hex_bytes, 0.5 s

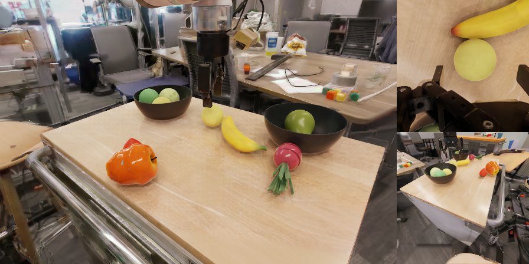R 29 223 584, -1 100 -2, -33 -2 -94, 87. Camera 292, -2 47 88, 100 3 0

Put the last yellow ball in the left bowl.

80280299780080080002D
